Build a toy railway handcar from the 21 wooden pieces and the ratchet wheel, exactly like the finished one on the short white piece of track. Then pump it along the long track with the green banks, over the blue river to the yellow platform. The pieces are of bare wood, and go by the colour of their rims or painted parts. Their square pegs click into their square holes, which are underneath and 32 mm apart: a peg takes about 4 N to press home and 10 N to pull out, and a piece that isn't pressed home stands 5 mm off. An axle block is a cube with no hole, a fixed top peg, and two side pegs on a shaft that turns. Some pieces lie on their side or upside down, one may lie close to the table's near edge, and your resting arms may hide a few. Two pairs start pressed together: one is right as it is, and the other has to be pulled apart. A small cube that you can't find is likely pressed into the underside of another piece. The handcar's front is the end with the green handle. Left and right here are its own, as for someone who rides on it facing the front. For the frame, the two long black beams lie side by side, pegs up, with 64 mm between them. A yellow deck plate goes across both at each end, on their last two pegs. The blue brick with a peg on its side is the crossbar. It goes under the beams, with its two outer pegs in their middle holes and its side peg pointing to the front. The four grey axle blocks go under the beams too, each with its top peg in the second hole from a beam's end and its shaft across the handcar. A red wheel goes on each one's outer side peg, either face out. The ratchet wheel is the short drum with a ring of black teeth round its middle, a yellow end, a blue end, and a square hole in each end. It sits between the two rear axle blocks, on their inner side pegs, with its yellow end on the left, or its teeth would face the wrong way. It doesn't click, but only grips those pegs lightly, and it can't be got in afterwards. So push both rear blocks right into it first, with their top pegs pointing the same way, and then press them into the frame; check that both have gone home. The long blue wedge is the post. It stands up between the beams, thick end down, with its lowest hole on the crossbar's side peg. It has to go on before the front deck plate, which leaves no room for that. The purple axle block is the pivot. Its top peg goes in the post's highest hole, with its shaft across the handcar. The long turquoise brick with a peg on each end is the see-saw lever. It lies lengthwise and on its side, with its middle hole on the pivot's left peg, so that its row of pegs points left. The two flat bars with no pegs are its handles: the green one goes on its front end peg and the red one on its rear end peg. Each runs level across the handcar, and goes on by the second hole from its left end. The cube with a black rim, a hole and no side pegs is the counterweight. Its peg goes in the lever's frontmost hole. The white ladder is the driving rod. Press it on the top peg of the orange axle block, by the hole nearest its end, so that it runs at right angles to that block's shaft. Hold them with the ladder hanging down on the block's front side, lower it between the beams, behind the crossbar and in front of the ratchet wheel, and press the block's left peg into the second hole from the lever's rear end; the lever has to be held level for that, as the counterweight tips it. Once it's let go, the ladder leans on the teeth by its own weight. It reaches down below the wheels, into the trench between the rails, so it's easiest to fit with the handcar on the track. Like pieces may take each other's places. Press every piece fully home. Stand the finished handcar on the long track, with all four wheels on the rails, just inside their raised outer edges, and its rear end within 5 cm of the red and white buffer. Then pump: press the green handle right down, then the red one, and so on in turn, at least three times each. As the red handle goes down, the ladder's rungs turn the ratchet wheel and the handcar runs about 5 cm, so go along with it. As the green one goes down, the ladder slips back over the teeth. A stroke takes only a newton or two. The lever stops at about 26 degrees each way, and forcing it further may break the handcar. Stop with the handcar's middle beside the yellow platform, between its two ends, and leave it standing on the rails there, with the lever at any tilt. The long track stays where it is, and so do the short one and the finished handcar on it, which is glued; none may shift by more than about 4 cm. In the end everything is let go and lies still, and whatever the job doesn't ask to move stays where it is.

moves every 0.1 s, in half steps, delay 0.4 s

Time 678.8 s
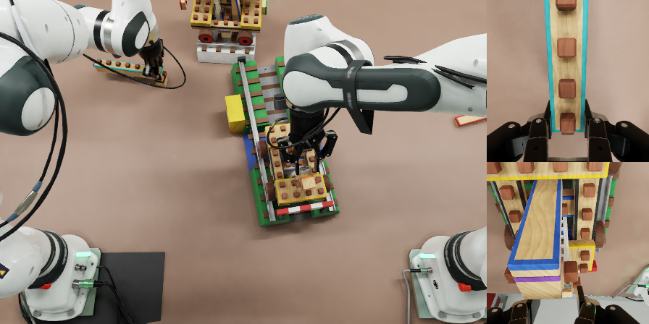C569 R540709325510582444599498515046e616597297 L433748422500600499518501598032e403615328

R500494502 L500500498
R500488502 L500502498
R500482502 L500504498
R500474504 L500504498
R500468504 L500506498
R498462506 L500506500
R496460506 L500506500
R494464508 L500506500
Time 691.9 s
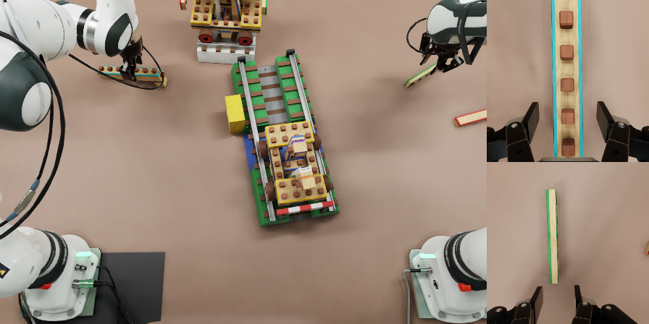C569 R643735418501600499553498416040e634603319 L412749425487599501518501598065e401615329

R500550532 L468510514504498522500
R500540530 L474508514502498518500
R500530528 L474506516504498518500
R500524528 L470504516504498520500
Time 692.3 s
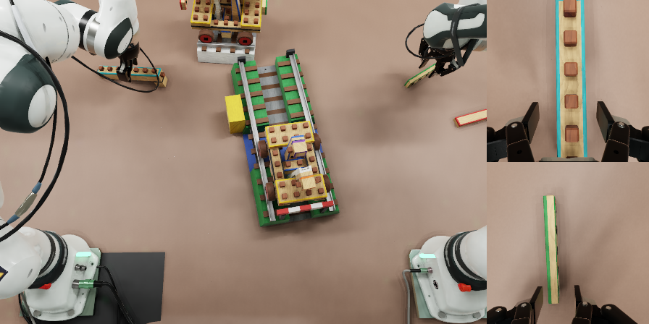C569 R646743421501600499553498415040e634607325 L408750425480598502518501598065e403615329

R500520528 L468504518504498522500
R500520526 L470504516504498522500
R500520526 L472504516504496520500
R502520522 L474504516504496520500
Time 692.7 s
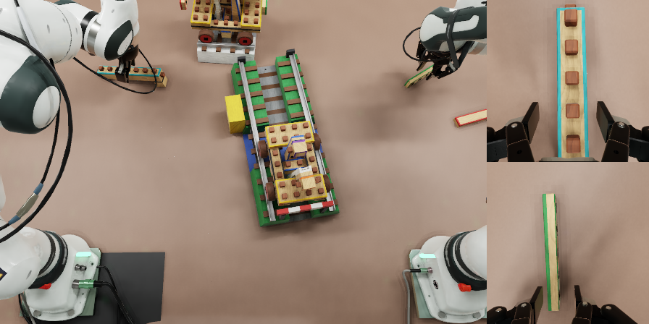C569 R646746421501600499553498415040e634609327 L406751425477597503518502598065e404616329

R502518518 L478504516504498518500
R500512510 L482502516502498516500
R500504504 L484502516502498514500
R498496500 L486502516502498514500
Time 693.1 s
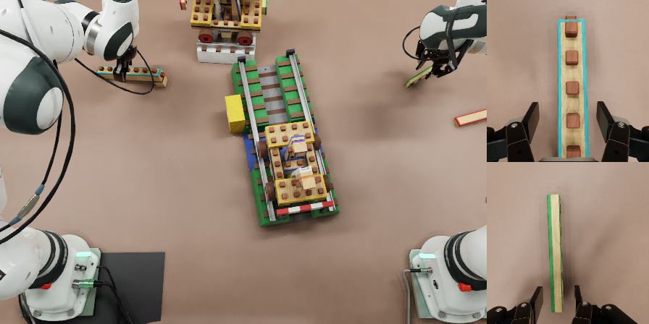C569 R646747423500600499554499416040e633610328 L403751426473596503518502598065e405616329

R498492496 L486500518504498514500
R498490496 L490502516504498512500
R498492494 L496502514502500508500
R498492494 L498502510
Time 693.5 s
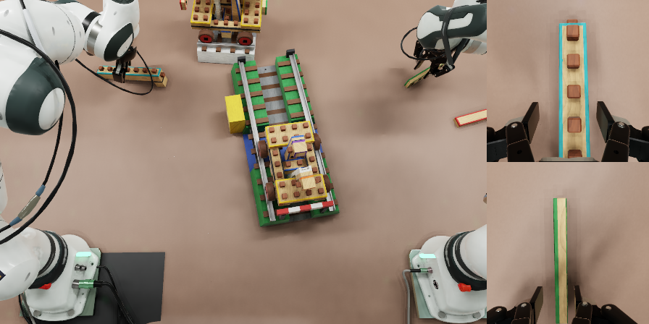C569 R646750425500600499555499416040e633612331 L402751426471596503518502598065e406617329

R500492494 L498502506
R498492494 L496500502
R498492494 L496498498
R500494492 L498498496
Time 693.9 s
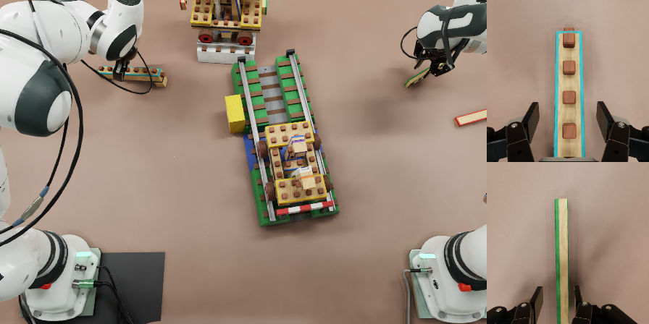C569 R646750425500600499555500416040e633612331 L401751427466594504517501599065e408618329

R500496492 L500498496
R500498490 L502498496
R500500490 L502498496
R500500490 L502498496
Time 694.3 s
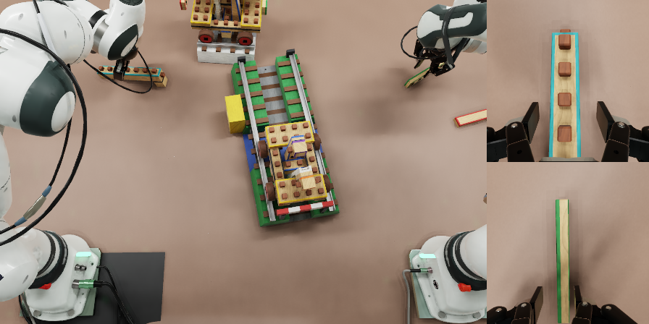C569 R646749426500600500555500416040e633612331 L401751428465594505517502598065e408619330

R500500492 L502498496
R500500496 L502498496
L502498496
L502498496
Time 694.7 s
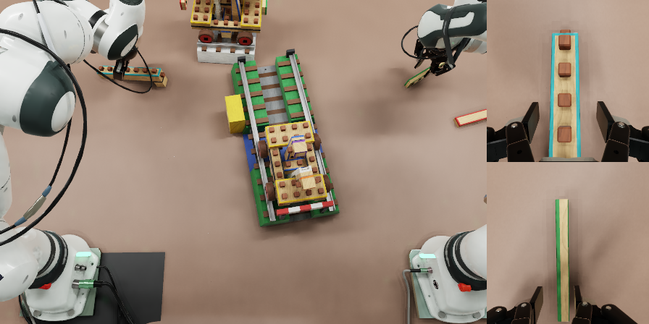C569 R646749425499600500555500416040e633612331 L401751428465594505517502599065e408619330

L502498496
R502516500 L500506496
R502528500500502498500 L498514496
R504536500 L498518498
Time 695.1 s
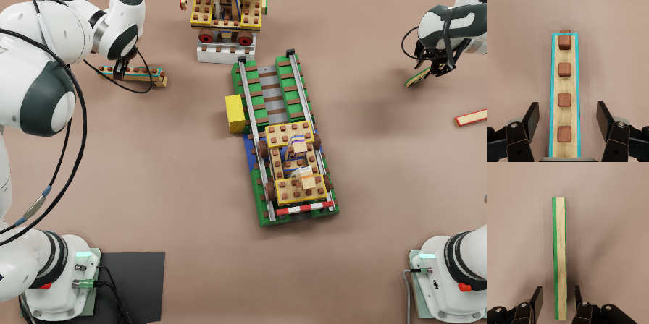C569 R646749424499600499554500416040e633611330 L401751428465594505517502599065e408619330

R504534504 L498518498
R502538510 L498518502
R502540516 L498518504
R502542518 L498520504
R502540518 L498520506
R502540518 L498520506
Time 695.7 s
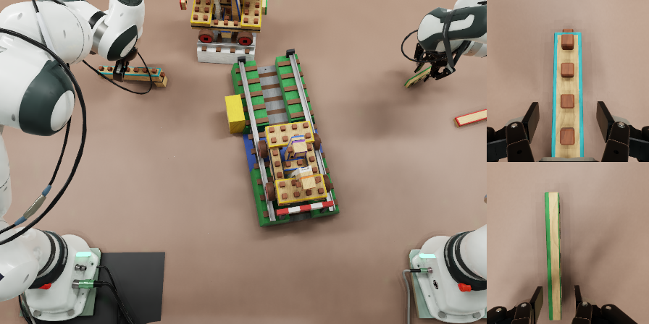C569 R646750422499600498554499416040e633612330 L400752427465594504517502599065e408619330

R502540520 L500518508
R502538520 L500520508
R502534520 L500520508
R502530520 L498520508
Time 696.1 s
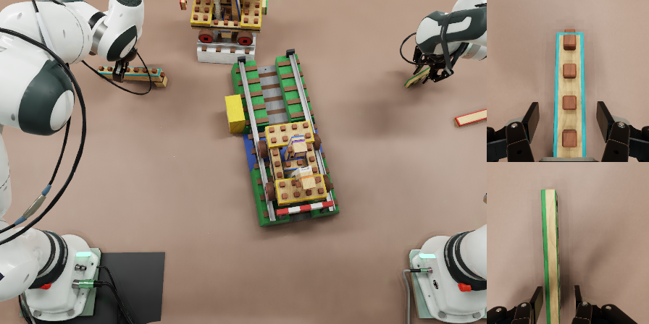C569 R646753422499600498554499416040e633612331 L400753427466594503517503599065e408619330

R502526520 L498518506
R502524522 L498514504
R504522518 L500508504
R504516516 L502504504
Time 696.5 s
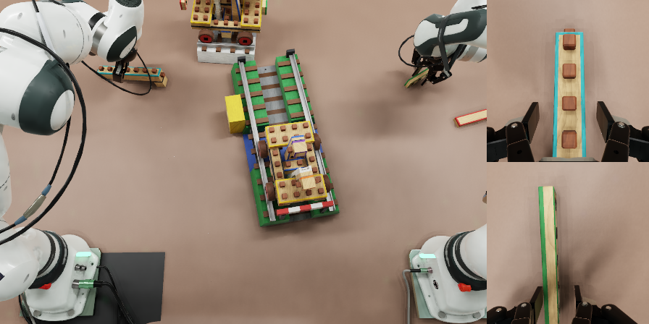C569 R646755422499600498553498415040e633614332 L400753427466594504517502599065e408619331

R502508514 L502502504
R502500510
R500496506
R500494500
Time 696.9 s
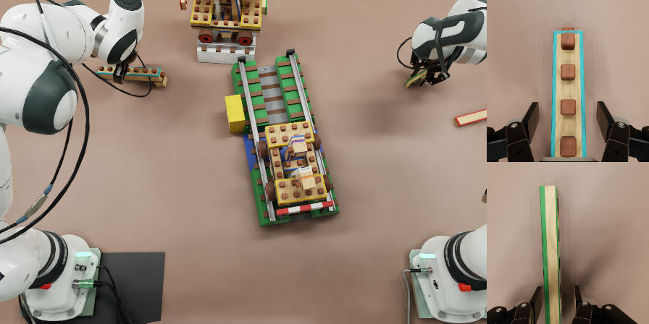C569 R646758423500600499554499416040e632615334 L399755428466594504517502598065e408620331

R500496496
R498496494
R498498494
R498498494
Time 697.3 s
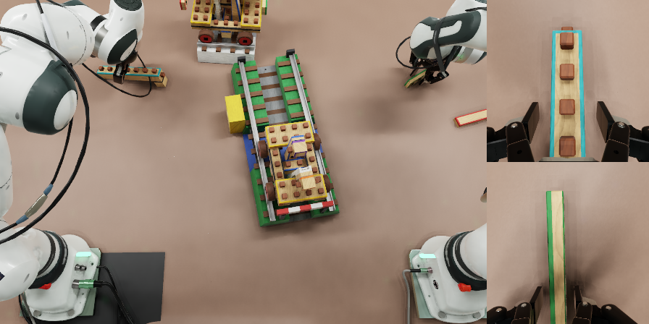C569 R646759425500600500554500416040e632616335 L400755428466594505517502598065e408620331

R498498494
R498498494
R500496494
R500496496
R500496496
R500496496
R500496498500500500460 L500500500500500500460
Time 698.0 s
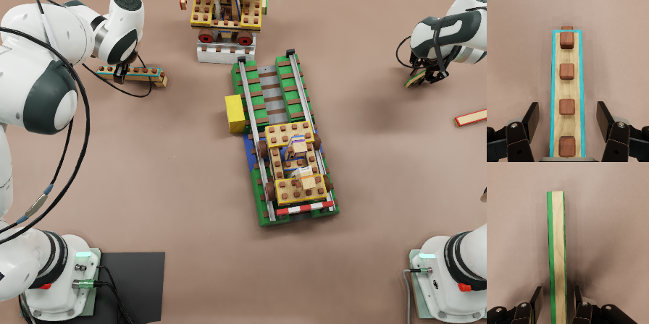C569 R646759425500600500554500416040e632616335 L400756428466594505517501598065e408621331

R500496498500500500460 L500498500500500500460
R500496498500500500462 L500498500500500500460
R500496498500500500480 L500498500500500500460
R500496498500500500484 L500498498500500500467
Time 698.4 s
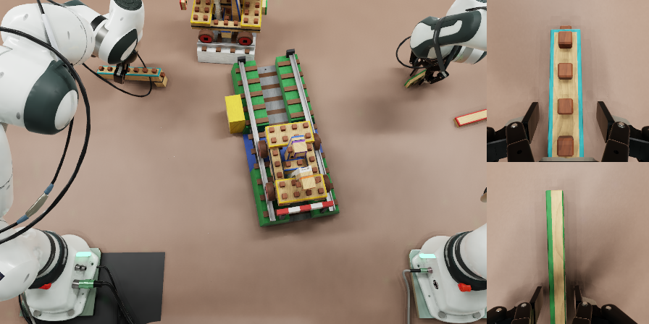C569 R646759424500600499554499416039e632616335 L400756428466594505517501598064e408621332

R500496498500500500484 L500498498500500500467
R500496498500500500484 L500498498500500500467
hold
hold
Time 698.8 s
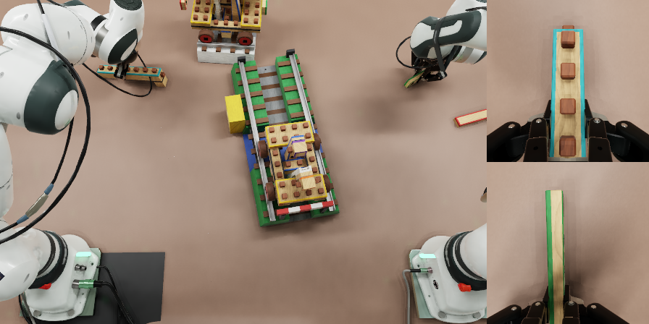C569 R646759424500600499554499416016e632616335 L400756428466594505517501598032e408621332

hold
hold
hold
hold
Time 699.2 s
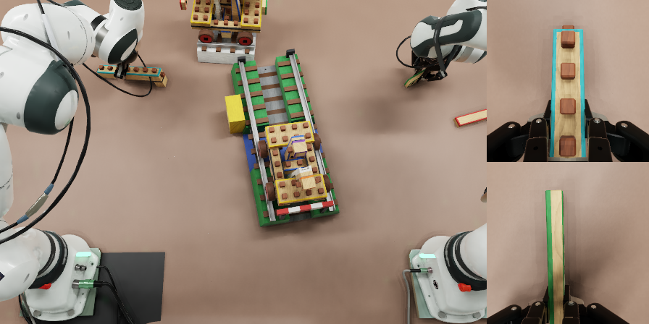C569 R646758424500600499554499416016e632616335 L400756428466594505517501598032e408621332

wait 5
R500472500
R498442500
R482420492496494502490
R466408484494488504490
R464422482494486504490
R452436474492480506490
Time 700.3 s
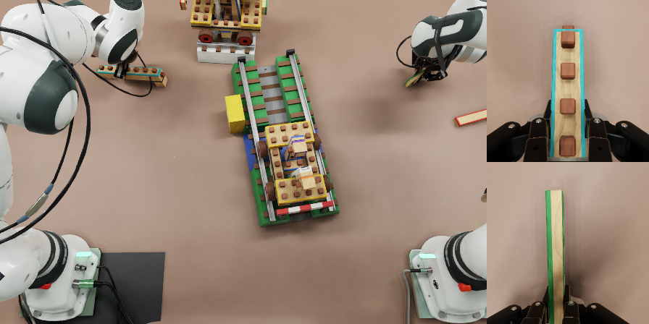C569 R646757424500600499554500416016e633615334 L400756428466594505517501598032e408621332

R444448468488476508490
R434454464486472510490
R426454466488470512490
R422450470488470514490
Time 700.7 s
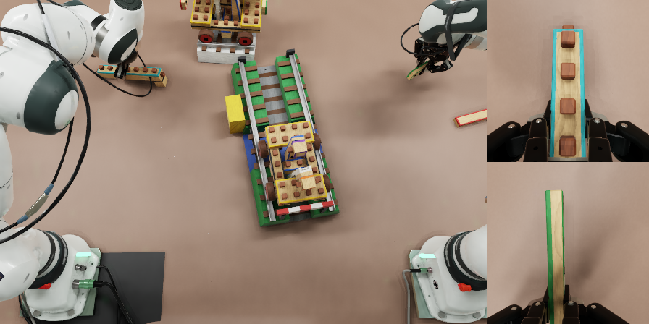C569 R642745423495600497557500418016e633610328 L400756428466594505517501598032e408621332

R420448474490472514490
R420446476490472516490
R420446480490472518490
R420446482490474520490
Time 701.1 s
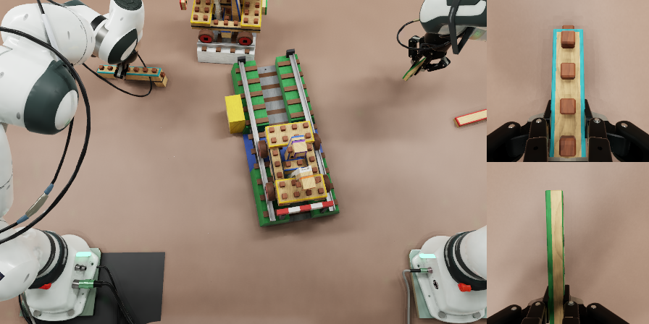C569 R632737417490599489568499427016e633606323 L400756428466594505517501598032e408621332

R420446484490474520490
R420448484492474520490
R420448484492474520490
R420448484492474522490
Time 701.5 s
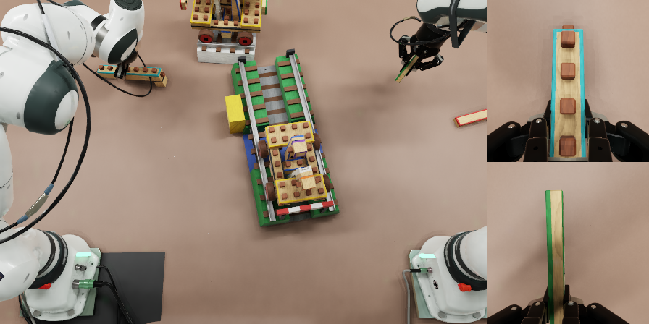C569 R621729411484597482578501438016e633603319 L400756428466594505517501598032e408621332

R420446482492476522490
R420446484494476522490
R410438480494472526490 L500470502
R398430474492468530490 L502442504
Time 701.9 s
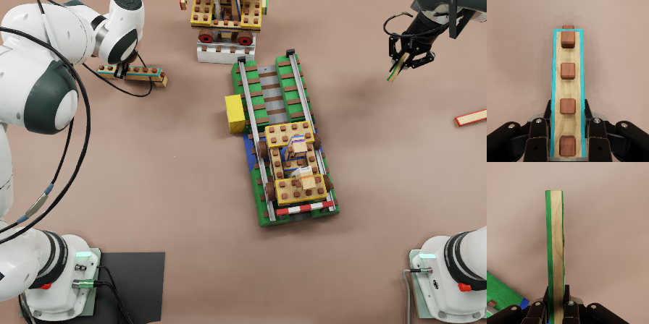C569 R609721406476594474586508449016e633602316 L400756428466594505517501598032e408621332

R390424470492466534490 L526420494494504492490
R386420470492466536490 L550408482488508484490
R398428474494470532490 L572420472484512478490
R410438480496474530490 L584438468480514472490
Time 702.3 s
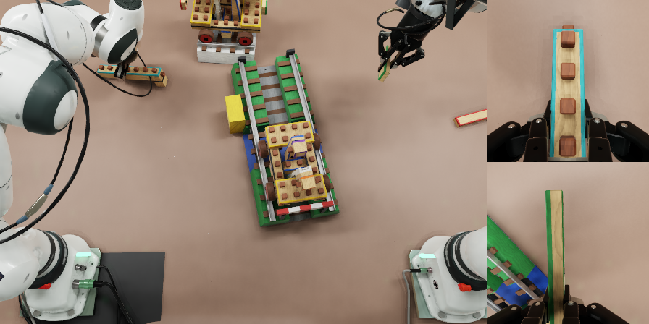C569 R596712400469589467591518462016e632601315 L400754428466594505517501598032e408620331

R420446484496478526490 L588458468480514472490
R422450484496480526490 L586470470480514470490
R422450484498480526490 L584474476482514470490
R422450484498480528490 L584472480482514470490
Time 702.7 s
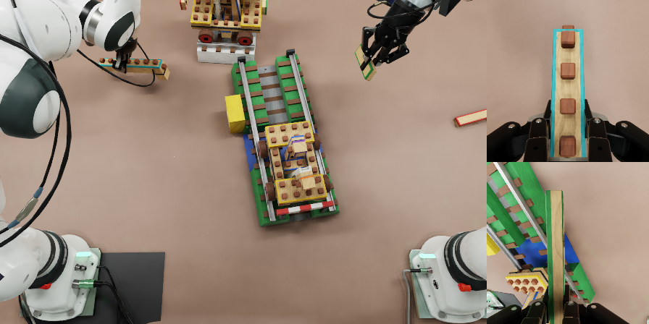C569 R580700393460581457592533477016e631600313 L407742426473596501522505598032e405614326

R422448484498482528490 L584468482482514470490
R422448484498482528490 L586464482482514470490
R422448484498482526490 L586464484482512468490
R420448484498482528490 L586462484484512468490
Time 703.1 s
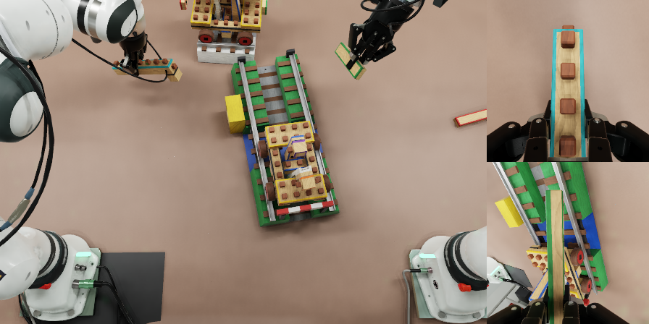C569 R568692388454574451588546488016e630600313 L420737419487599493530510595032e402610323

R420450484498484528490 L586464484484512468490
R420452486498484528490 L586464482486514468490
R420454486498484528490 L588464482486514468490
R418452486498484530490 L588464482486512466490
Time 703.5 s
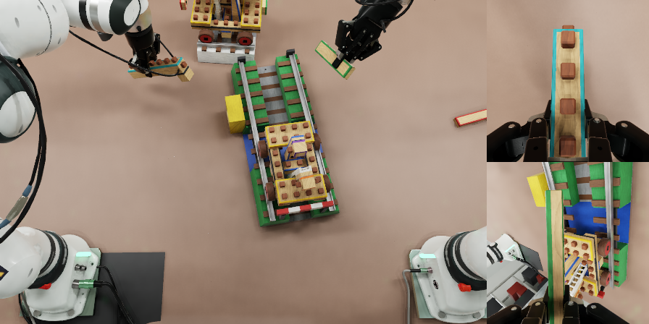C569 R557683383449567446580559496016e629600313 L433732414501599485539513591032e400609322

R416454488500486530490 L588462482486512466490
R416456490500486530490 L586462484486512466490
R416456490500486530490 L586462484486512466490
R416456488498486530490 L586462484488512466490
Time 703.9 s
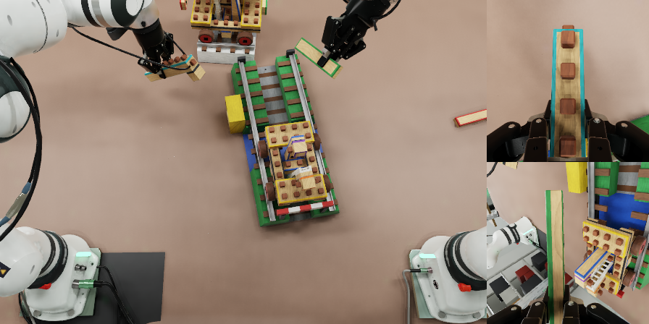C569 R546674377444558441570571504016e628600312 L445727409515596477548513587032e399608322

R414456490498486530490 L588462484488510464490
R414458490498486532490 L588464486488510464490
R412460492498488532490 L588464486488510464490
R412460494498488532490 L588466486488510464490
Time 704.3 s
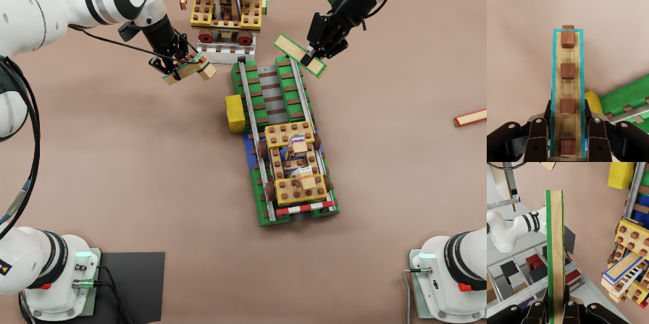C569 R534665372439550438557582510016e627600312 L458721403528591470556510582032e398608323

R412460494498488532490 L590466488488510462490
R412460496498490532490 L590468490490510462490
R432488506498492526490 L592470492490510462490
R454516518498496518490 L592472494490510462490
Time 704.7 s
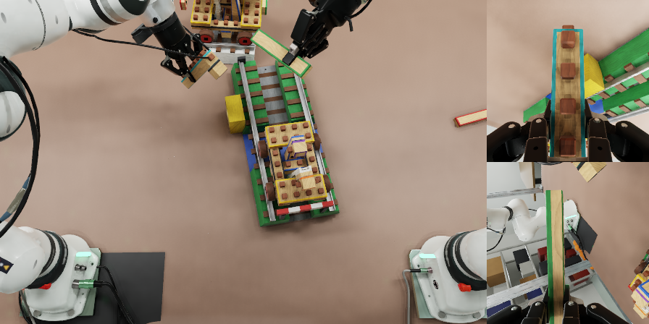C569 R523657367436540434542590515016e625600312 L471715398541583463562504578032e398608323

R470538528496498512490 L592474494490508462490
R478536532496500506490 L594474496490508462490
R480528530494502504490 L592472496490506460490
R480518530 L588472498490506462490
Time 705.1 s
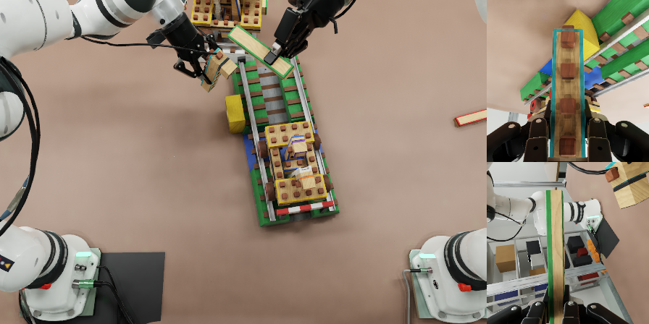C569 R514651362435532431527595518016e624601313 L483709392553574458567495574032e398609323

R480512528 L566480506490504472490
R482510528 L556484510492504474490
R482510526 L550484514492502476490
R482510524 L548484516492502476490
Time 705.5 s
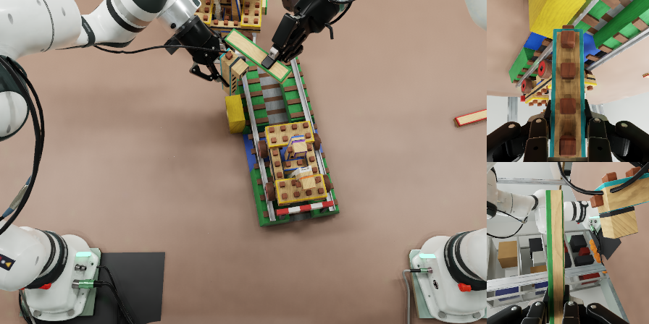C569 R513654362435529430523596518016e623603315 L496704387563562453568485571032e399610325

R486508518 L544486516492500480490
R490506512 L540488518492500482490
R494502504 L536490518494500484490
R496496498 L532492520494500484490
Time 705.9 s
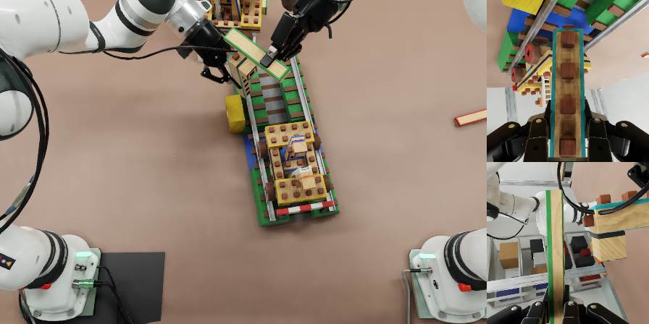C569 R512654364434529431523596518016e622604317 L503701384567554450569479570032e400612326

R500494496 L530492520494500484490
R502494494 L530492520492500484490
R504498494 L528492522492500486490
R504500494 L524494524492498488490
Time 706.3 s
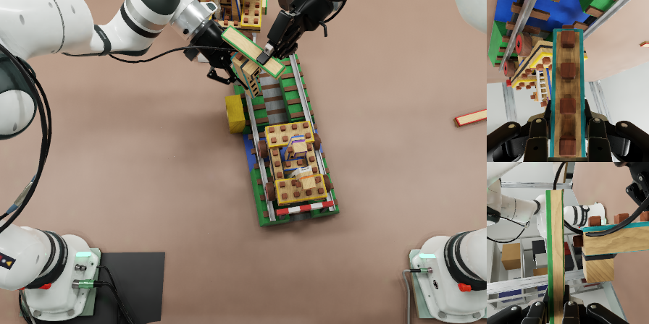C569 R511656366434527430522596517016e622606320 L507700382570550449568476569032e401613327

R504500494 L520496526494498490490
R504500494 L516498526494498492490
R504500496 L514498526494498492490
R506500496 L512498526494498492490
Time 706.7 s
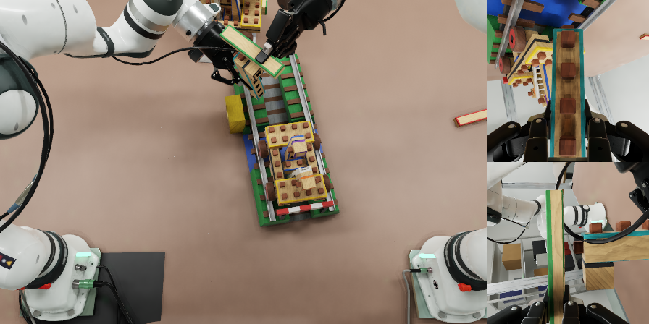C569 R510655366434527430522596516016e621606320 L510699381571547448568474568032e401613327

R506500496 L512498526494498492490
R506500496 L510500524494498494490
R506502496 L508502520496498496490
R506504496 L508502512
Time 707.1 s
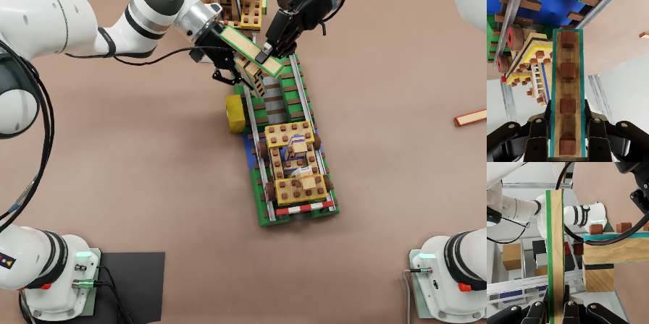C569 R510655366434527430522596516016e621606320 L511698381571546448568473569032e401614328

R504506498 L506498504
R504504500 L504496496
R502504502 L500494494
L498496494
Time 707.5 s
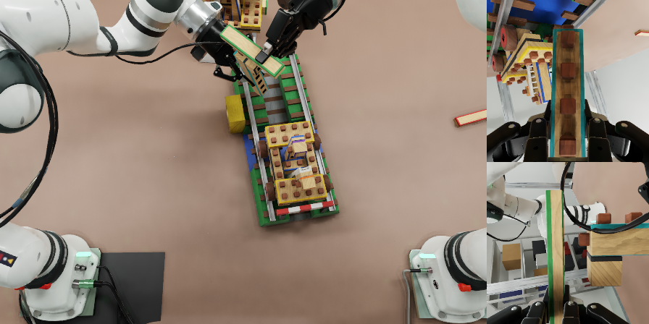C569 R510655366434527430523596516016e621605319 L511699384573543447566473570032e401616331

L496498496
L496498496
L496498496
L496498496
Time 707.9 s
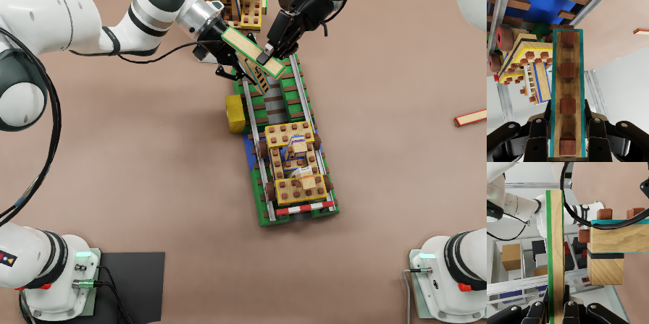C569 R511655366434527430523596516016e622605319 L513698385574542447566472570032e401617332

L496498496
L496498496
L496500496
L496502496
L496506496
L496506496
L496506498
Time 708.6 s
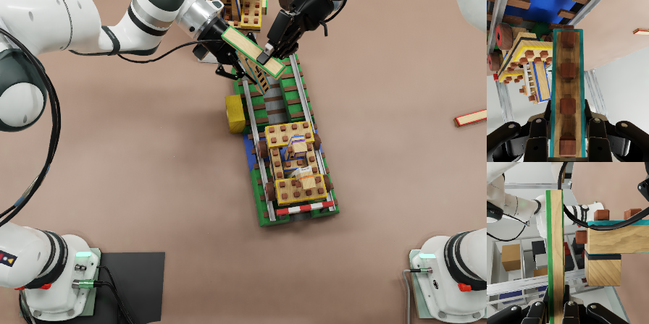C569 R511655366434528431523596516016e622605319 L513698385574542447566473570032e401617332

hold
hold
hold
hold
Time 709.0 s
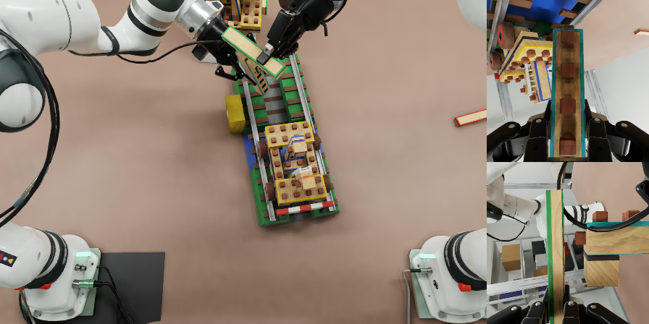C569 R511655366434528431523596516016e622605319 L512698384573543447566473570032e401617331

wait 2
R500506500
R498512502
R498514502500498500490
R498516502
R500518502
R500518502
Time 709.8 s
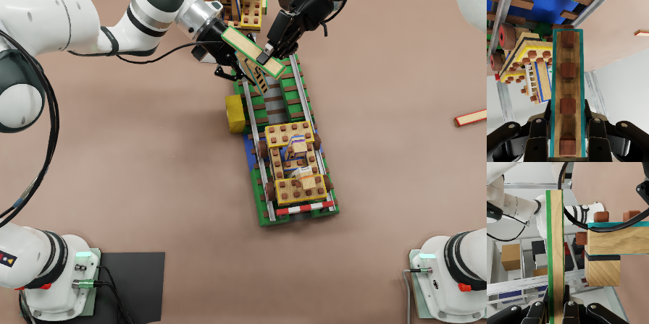C569 R511655366434528431523596516016e622605319 L512698384573543447566473570032e401616331

R500518504
R500516504
R500514504
R500514504
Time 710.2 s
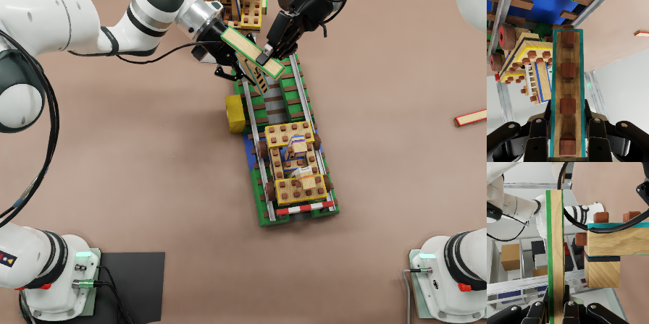C569 R510656366434528431523596517016e622605319 L512698384573543447566473570032e401616331

R500514504
R500512504
R498508504
R498504504
hold
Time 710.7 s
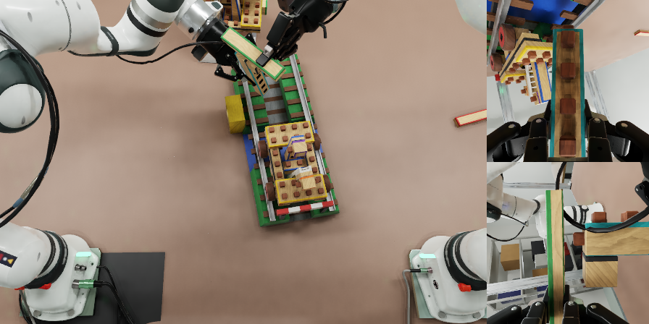C569 R510657365434528431523596517016e622605319 L512698384573543447566473570032e401616331

R498496502
R498494502
R498494502
R498496502
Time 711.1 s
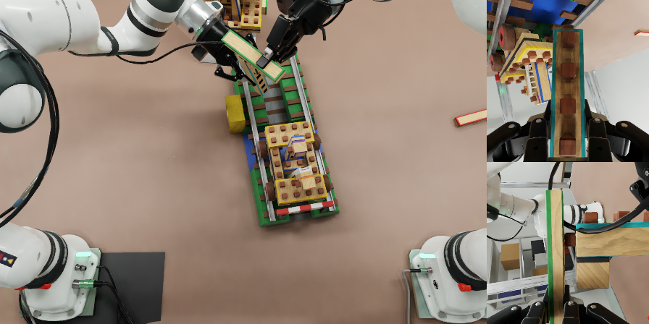C569 R511659366434527430523596516016e621606320 L512698384573543447566473570032e401616331

hold
hold
hold
hold
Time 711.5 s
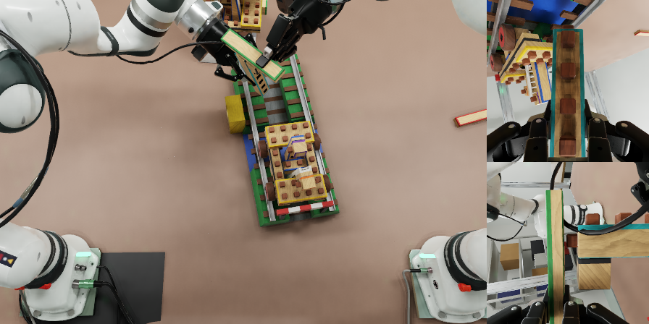C569 R510658366434528430523596517016e621606320 L512698384573543447566473570032e401616331

hold
hold
R502496498
R502496498
